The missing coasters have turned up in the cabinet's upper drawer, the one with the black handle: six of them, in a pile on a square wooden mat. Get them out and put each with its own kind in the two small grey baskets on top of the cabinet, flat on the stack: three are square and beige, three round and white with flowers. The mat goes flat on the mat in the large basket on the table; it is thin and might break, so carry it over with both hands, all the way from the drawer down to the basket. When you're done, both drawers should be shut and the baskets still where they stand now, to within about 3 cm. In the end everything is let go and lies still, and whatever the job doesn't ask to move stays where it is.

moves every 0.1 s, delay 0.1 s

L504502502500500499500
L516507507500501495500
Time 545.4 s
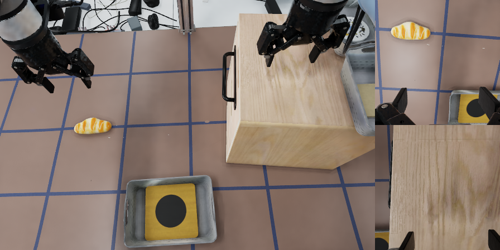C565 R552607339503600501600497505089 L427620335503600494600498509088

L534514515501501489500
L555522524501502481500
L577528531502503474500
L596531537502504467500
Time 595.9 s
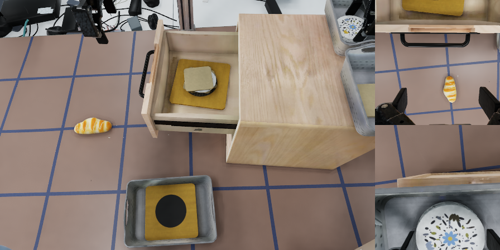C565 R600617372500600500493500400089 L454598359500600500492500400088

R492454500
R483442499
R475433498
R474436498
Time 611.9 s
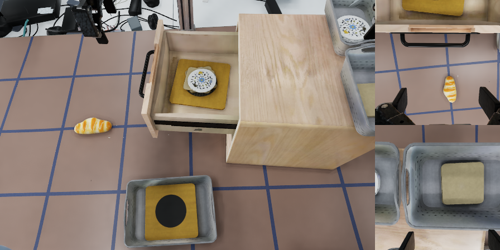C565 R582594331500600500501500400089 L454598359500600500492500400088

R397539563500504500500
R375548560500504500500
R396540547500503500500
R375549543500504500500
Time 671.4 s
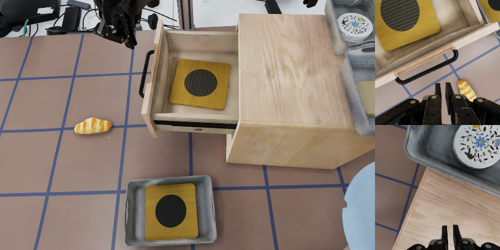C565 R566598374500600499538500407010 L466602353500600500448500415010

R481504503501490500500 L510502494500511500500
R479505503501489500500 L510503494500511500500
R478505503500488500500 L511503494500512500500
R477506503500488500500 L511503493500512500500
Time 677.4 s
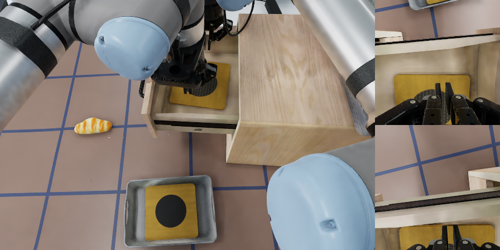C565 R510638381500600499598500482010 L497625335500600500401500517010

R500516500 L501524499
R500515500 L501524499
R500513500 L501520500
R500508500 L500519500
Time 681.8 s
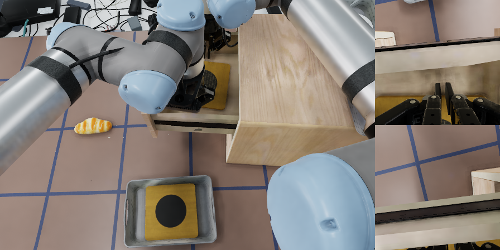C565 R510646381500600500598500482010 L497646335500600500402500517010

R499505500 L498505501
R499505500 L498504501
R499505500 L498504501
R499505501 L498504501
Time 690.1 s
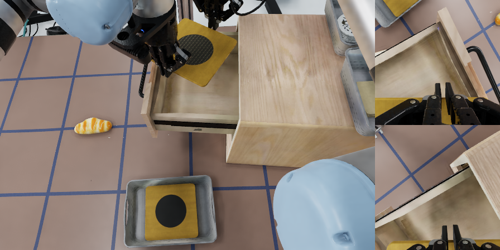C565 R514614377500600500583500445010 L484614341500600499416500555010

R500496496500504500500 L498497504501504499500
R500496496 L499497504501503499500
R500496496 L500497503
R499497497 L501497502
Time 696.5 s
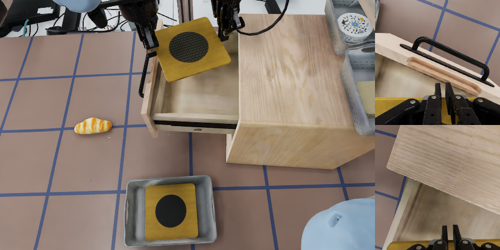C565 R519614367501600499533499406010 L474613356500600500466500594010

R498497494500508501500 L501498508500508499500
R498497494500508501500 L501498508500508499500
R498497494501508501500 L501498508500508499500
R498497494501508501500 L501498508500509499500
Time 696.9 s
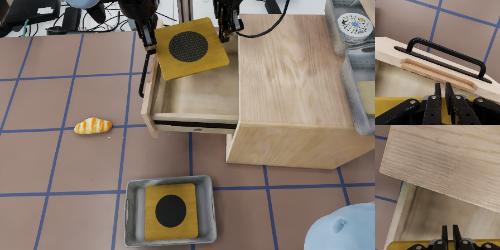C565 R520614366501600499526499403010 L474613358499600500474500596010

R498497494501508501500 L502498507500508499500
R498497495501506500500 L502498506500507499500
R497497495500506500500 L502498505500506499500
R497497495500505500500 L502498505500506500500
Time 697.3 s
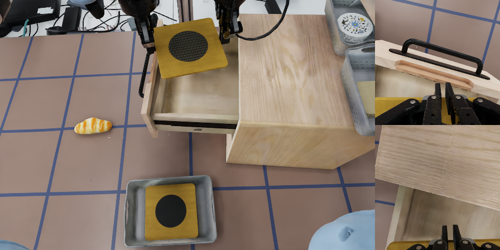C565 R520614365501600500520499402010 L474613360500600500480500598010

R497497495500505501500 L502498505500505500500
R497497495500505501500 L502498505500505500500
R497497495500505501500 L502498504501505499500
R497497496501505501500 L502498504501505499500
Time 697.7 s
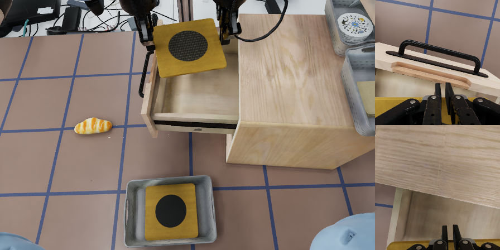C565 R520614364501600499516499401010 L474613361499600499483500599010

R497497496501504501500 L502498503501505499500
R497497496501504501500 L503498504500504499500
R497497496501503501500 L503499504500504499500
R497497496500504501500 L503498504500504499500
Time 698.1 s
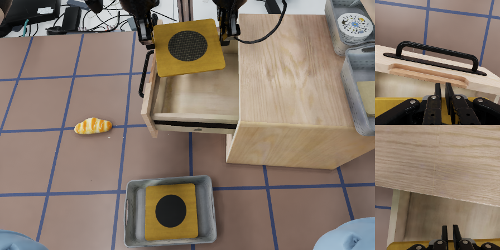C565 R520614363501600500512499401010 L473613362500600500487500599010

R497496496500503501500 L503498503500504499500
R497496496500504501500 L503498503500504500500
R497497496500504501500 L503498503500505500500
R497497496500504501500 L503499504500505500500
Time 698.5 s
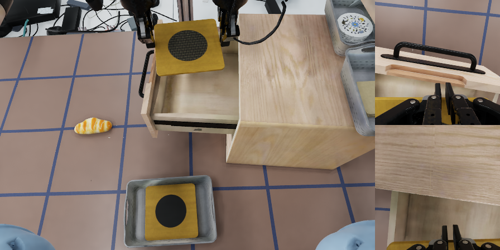C565 R520614363501600499509499400010 L473613363500600500490500600010

R497497496500504501500 L503499504500505500500
R497497497 L503499502500503499500
R497497497 L503498501
R497497498 L503498500
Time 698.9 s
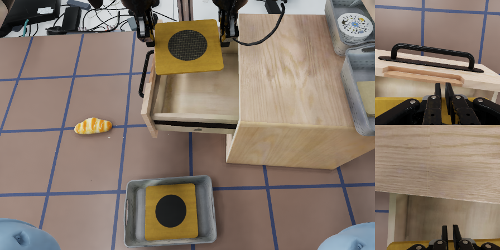C565 R520614362500600499506499400010 L473613364499600500494500600010

R497497498 L503498500
R497497498 L503498500
R497497498 L503498500
R497497498 L503498500
R497497498 L503498499
R496497493 L502498493
R495497487 L501498487
R494497481 L499499482
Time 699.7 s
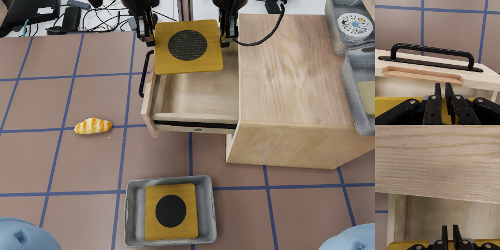C565 R520614362500600499505499400010 L473613364500600499494500600010

R494497481 L499497481
R493497479 L499497479
R493497478 L499497478
R493497476 L498497476
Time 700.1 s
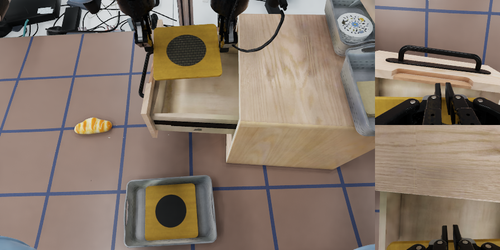C565 R519614358500600499505499400010 L473614360500600499494501600010

R493497475 L498497475
R493497474 L498497474
R493497474 L498497474
R493497477 L499498476
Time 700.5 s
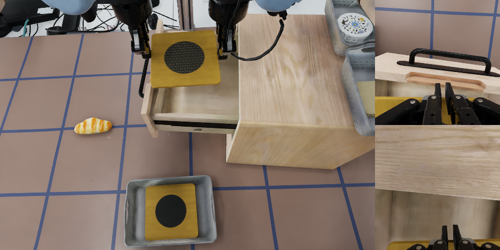C565 R517614351500600499505499400010 L471613354500600499494501600010

R493497477 L499498476
R493497477 L499498476
R493497476 L499497476
R493497475 L499497475
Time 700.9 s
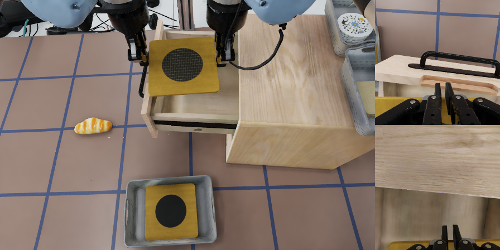C565 R517614347500600499505499400010 L470614349500600499494501600010

R493497475 L499497475
R493497474 L499497474
R493497474 L499498474
R493497475 L499498475
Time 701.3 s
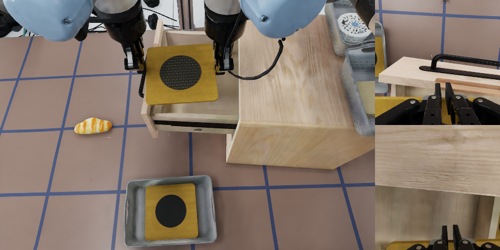C565 R515614341500600499505499400010 L469613343500600499494501600010

R493497475 L499498475
R493498475 L498498475
R493498475 L498497475
R493498475 L498497475
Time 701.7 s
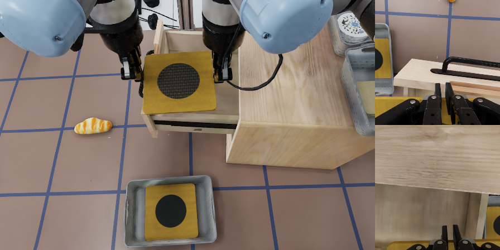C565 R514614335500600499505499400010 L468613337500600499494501600010

R493497475 L498497474
R493497475 L498498474
R493497474 L499498474
R493497476 L499498475
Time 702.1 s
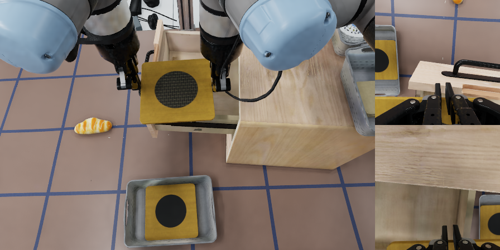C565 R513614329500600499505499400010 L467613332500600499494501600010

R493498475 L499498475
R493498475 L499498475
R493498475 L498498475
R493498475 L498498475
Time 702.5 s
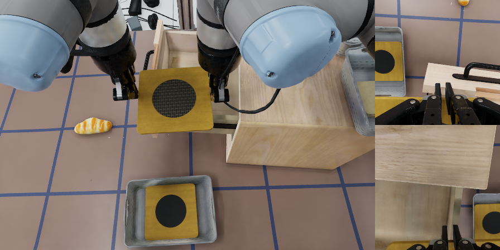C565 R512614323500600499505499400010 L466613325500600499494501600010

R493497475 L498498475
R493497475 L498498475
R493497475 L499498474
R493497475 L499498475
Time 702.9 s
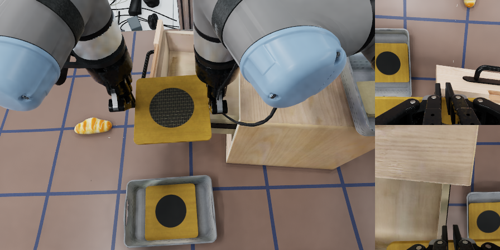C565 R511614318500600499505499400010 L465613320500600499494501600010

R493498475 L499498475
R493498475 L499498475
R493498475 L498498475
R493498475 L498498474
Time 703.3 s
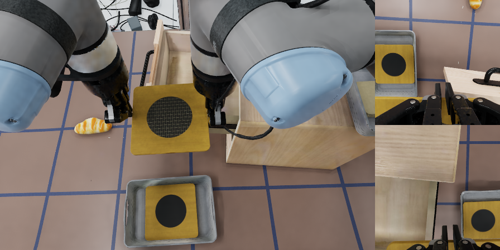C565 R510614312501600499505499400010 L464613314500600500494500600010

R493498475 L498498474
R493498475 L498498474
R493497474 L498498474
R493497475 L498498475
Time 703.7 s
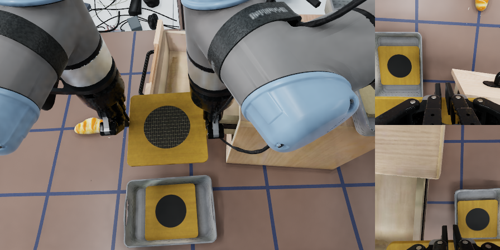C565 R509614306501600499505499400010 L463613308500600500494500600010

R493497475 L498498475
R493498475 L498498475
R493498475 L499499474
R493498475 L499499474
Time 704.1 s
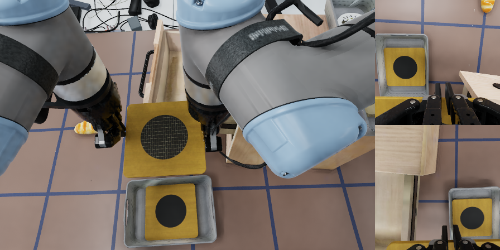C565 R508613301500600499505499400010 L462613303500600500494500600010

R493498474 L499499474
R493498474 L498499474
R493498474 L498498474
R493498475 L498498475
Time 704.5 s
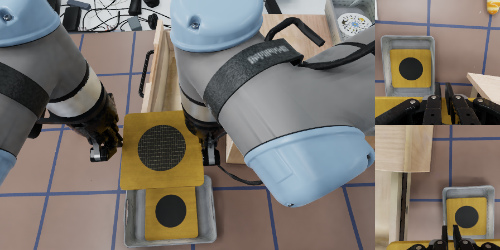C565 R507614295501600499505499400010 L461613297500600500494500600010

R493499475 L499499475
R493499475 L499500475
R493500475 L499501474
R493500475 L498501474
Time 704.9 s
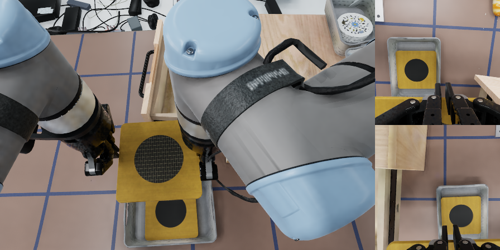C565 R505614288501600499505499400010 L459613291500600500494500600010

R493501474 L498501474
R493501474 L498502474
R493501474 L498502474
R493501476 L499502476
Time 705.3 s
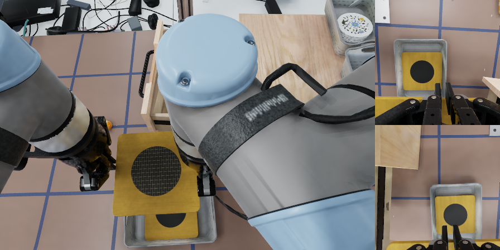C565 R504614283501600499505499400010 L458614286500600500494500600010

R494506480 L499506480
R495510484 L500511483
R495515487 L501516486
R496518489 L501519489
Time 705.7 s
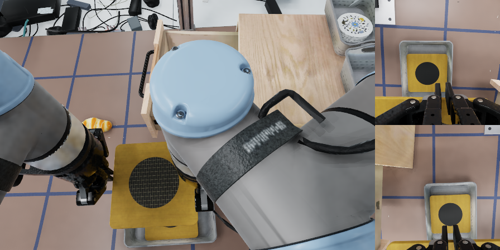C565 R503616278501600499505499400010 L457615281500600500494500600010

R496520490 L501521490
R496521490 L501521490
R496521490 L501522490
R496518492 L501518491
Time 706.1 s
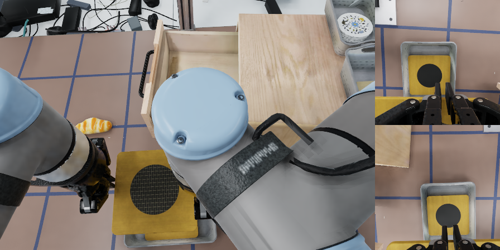C565 R503621276501600499505499400010 L457621278500600500494500600010

R496518494 L502519494
R497519496 L502520496
R497520498 L503521498
R497521498 L503522498
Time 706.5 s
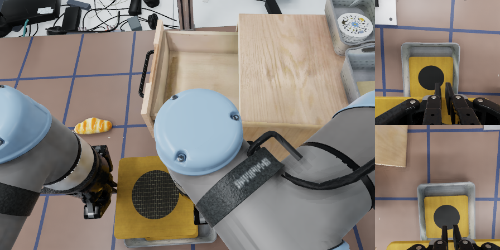C565 R503626275501600499505499400010 L457626277500600499494500600010

R497522499 L503523499
R497522499 L503523499
R497523500 L503523499
R497522500 L503522499
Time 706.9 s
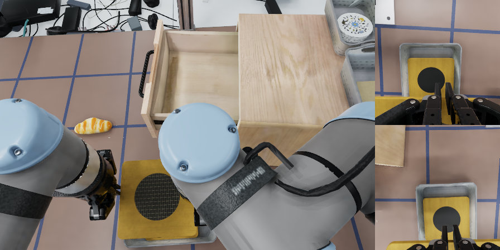C565 R503632274501600499505499400010 L457632277500600500494500600010

R497522500 L503523499
R497523500 L503523499
R497523500 L503523500
R497523500 L503524500
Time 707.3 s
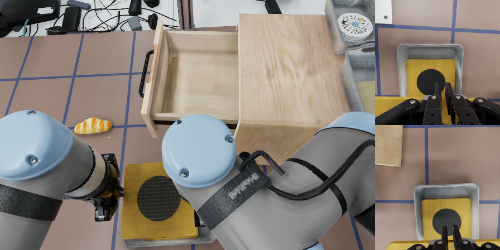C565 R503637274501600499505499400010 L457637277500600500494500600010

R497523500 L503524500
R497523500 L503524500
R497523500 L503524500
R497522500 L503523500
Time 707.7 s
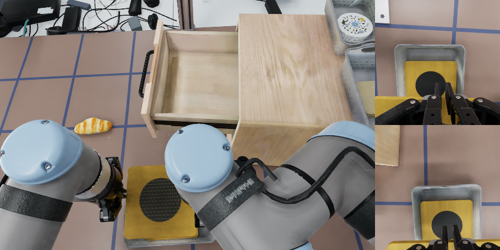C565 R503643274501600499505499400010 L457643277500600500494500600010

R497522500 L503523499
R497522501 L503523499
R497523501 L503523499
R498523501 L503523500
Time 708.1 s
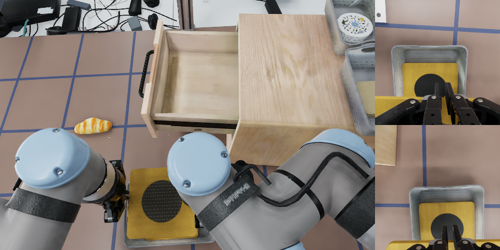C565 R503649274501600499505499400010 L457649277500600500494500600010

R498523501 L503523500
R498522500 L503522500
R497520500 L503521500
R497519500 L503519500
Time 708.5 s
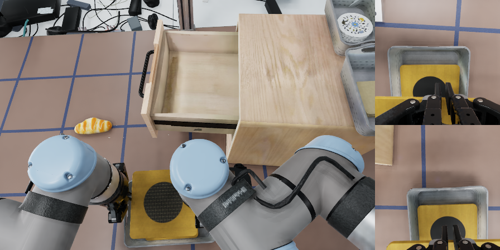C565 R503656274501600499505499400010 L457655277500600500494500600010

R497517500 L503517500
R497515500 L503515500
R497513500 L503513500
R497512501 L503512500
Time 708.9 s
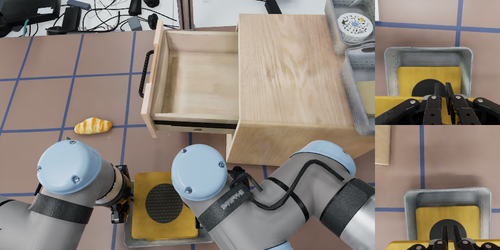C565 R503660274501600499505499400010 L457659277500600500494500600010

R497510501 L503511500
R497509501 L503510500
R498508501 L503509500
R498507501 L503508500
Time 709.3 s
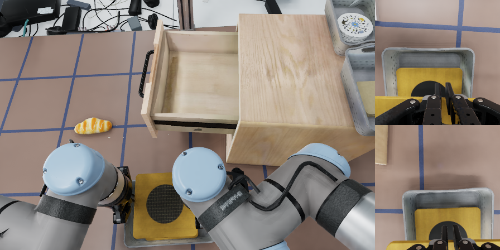C565 R503663274501600499505499400010 L457662277500600500494500600010

R498506500 L503507500
R497506500 L503506499
R497505500 L503505499
R497505500 L503505500
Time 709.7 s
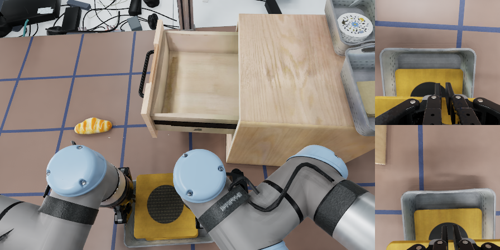C565 R503665274501600499505499400010 L457664277500600500494500600010

R497504500 L503504500
R497503500 L503504500
R497503500 L503503500
R497503500 L503503500
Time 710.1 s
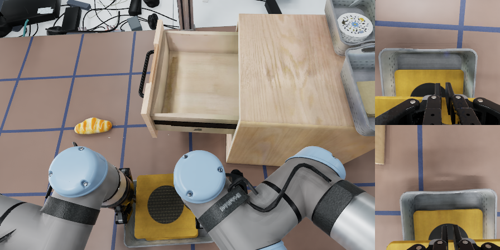C565 R503666274501600499505499400010 L457665277500600500494500600010

R497503501 L503503500
R497503501 L503503500
R497503501 L503503500
R497502501 L503503500
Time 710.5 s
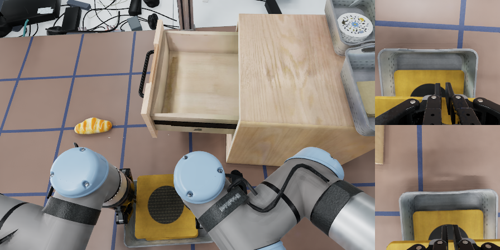C565 R503667274501600499505499400010 L457666276500600500494500600010

R497502501 L503503500
R497502501 L503503500
R497501501 L503502500
R497501500 L503501500
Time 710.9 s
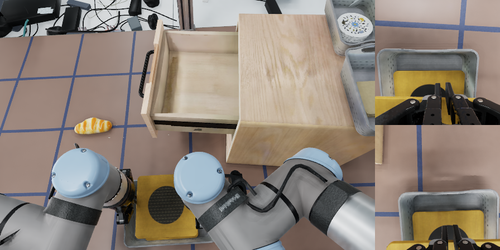C565 R503668274501600499505499400010 L457668276500600500494500600010

R497500500 L503500500
R497499500 L503500500
R497499501 L503499500
R497498501 L503499500
R497498501 L503499500
R497498501 L503499500
R497498501 L503499500
R497504500 L503505499
R497510499 L503511499
R497516498 L503516498
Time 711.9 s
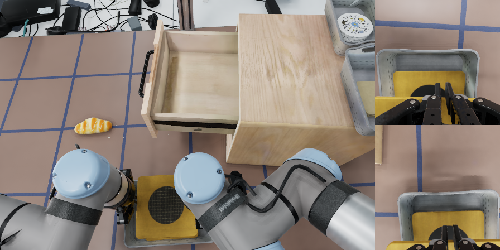C565 R503669274501600499505499400010 L457668276500600500494500600010

R497520498 L503520497
R497522497 L503522497
R497522497 L502523496
R497523497501499501500 L502523496
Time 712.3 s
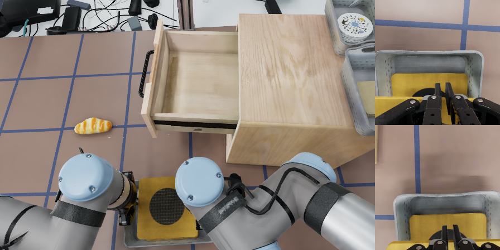C565 R503673274501600499505499400010 L457673276500600500494500600010

R497522497 L502523496
R497523498 L502523497
R498523499 L503523498
R498522500 L503522499
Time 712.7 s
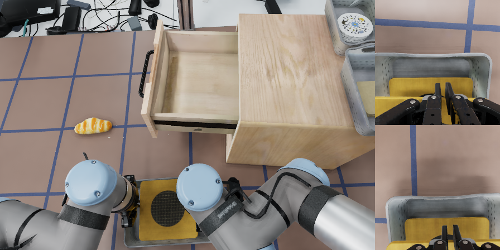C565 R503679273500600500506500400010 L456679275500600500494500600010

R498521500 L503521500
R498519500 L503520500
R498517500 L503518500
R498514501 L503515500
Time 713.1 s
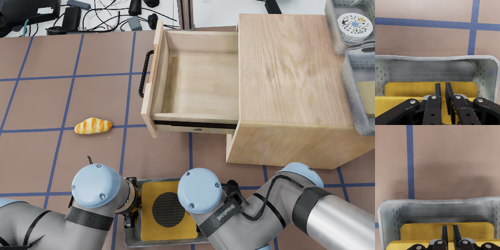C565 R503685273500600500506500400010 L456684275500600500494500600010

R497512501 L503513500
R497511501 L502512500
R497510501 L502511500
R497510501 L502510500
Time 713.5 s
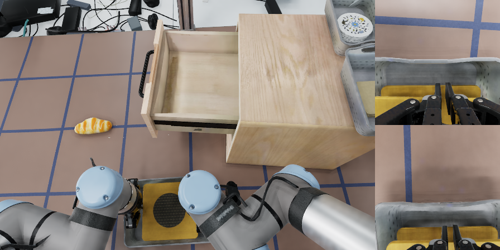C565 R503688273501600500506500400010 L456688275500600500494500600010

R498509501 L503509501
R498508501 L503508501
R498507501 L503507501
R498506501 L503506501
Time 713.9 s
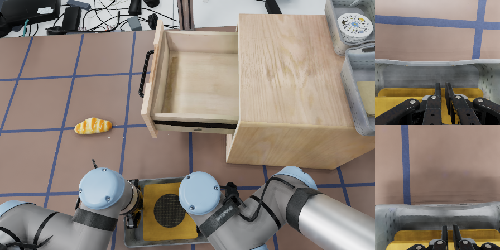C565 R503691273501600500506500400010 L456690275500600500494500600010

R497505501 L503506500
R497505501 L503505500
R497504501 L503505500
R497504501 L503504500
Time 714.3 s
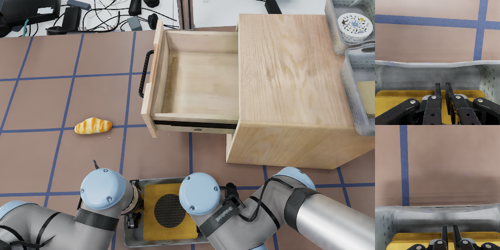C565 R503692273501600500506500400010 L456692275500600500494500600010

R497503501 L503504500
R497503501 L502503501
R497503501 L502503501
R497502501 L502503501
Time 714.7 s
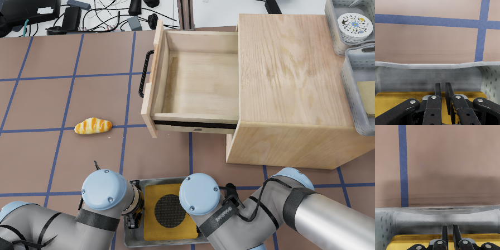C565 R503694273501600500506500400010 L456693275500600500494500600010

R497502501 L503503501
R497502501 L503503501
R498503501 L503503501
R498503501 L503503500
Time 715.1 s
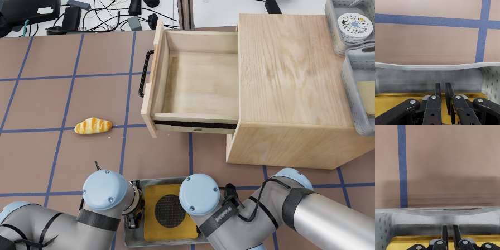C565 R503694273501600500506500400010 L456694275500600500494500600010

R498503501 L503503500
R498501501 L503502500
R497500501 L503501500
R497500501 L502500500
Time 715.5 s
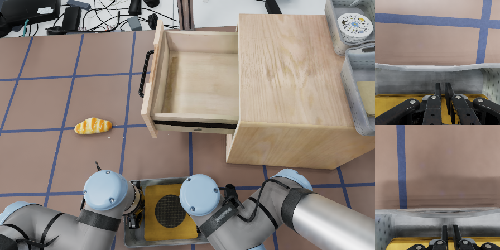C565 R503695273501600500506500400010 L457695275500600500494500600010

R497499501 L502500500
R497499501 L502499501
R497499501 L503499501
R497499501 L503499501
R497498501 L503499501
R500498501500500501540 L500499501501500500540
R502498501500500501540 L498499501501500500540
